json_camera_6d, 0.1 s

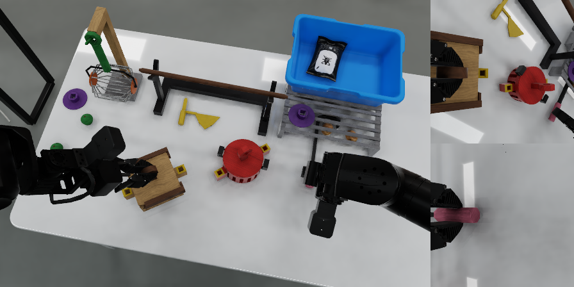R 254 83 911, 7 6 100, -97 -21 9, 20. L -151 66 798, 59 6 81, 41 84 -36, 14. Camera 896, 0 -39 -92
{"right": {"position": [0.254, 0.083, 0.911], "rotation": [-0.211, 0.976, -0.047, -0.975, -0.206, 0.086], "gripper": 0.020}, "left": {"position": [-0.151, 0.066, 0.798], "rotation": [0.697, -0.542, -0.469, 0.407, 0.838, -0.363], "gripper": 0.014}}

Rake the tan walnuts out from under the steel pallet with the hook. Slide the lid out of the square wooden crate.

{"right": {"position": [0.248, 0.097, 0.905], "rotation": [-0.210, 0.976, -0.048, -0.975, -0.206, 0.084], "gripper": 0.006}, "left": {"position": [-0.151, 0.059, 0.805], "rotation": [0.735, -0.440, -0.516, 0.268, 0.888, -0.375], "gripper": 0.000}}
